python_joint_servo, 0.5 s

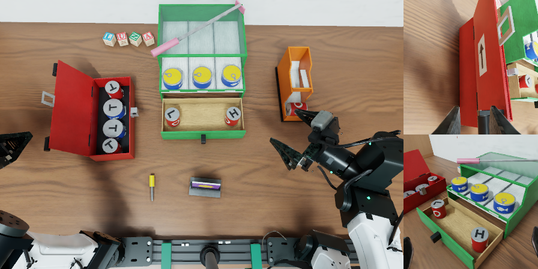R joints -14 52 24 6 -61 -20, 277 -168 236, 66 73 -21, 74 -67 1, 94. L joints 61 102 73 -68 58 47, 266 452 176, 72 -44 -54, 3 -76 66, 25. Camera 72 39 785, 32 -2 -95, 0 -100 3
right.servo_j([-0.240, 0.905, 0.421, 0.097, -1.062, -0.343])
right.gripper.move(0.094)
left.servo_j([1.062, 1.772, 1.277, -1.179, 1.010, 0.818])
left.gripper.move(0.025)

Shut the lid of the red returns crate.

left.servo_j([1.054, 1.763, 1.231, -1.165, 1.056, 0.813])
left.gripper.move(0.024)
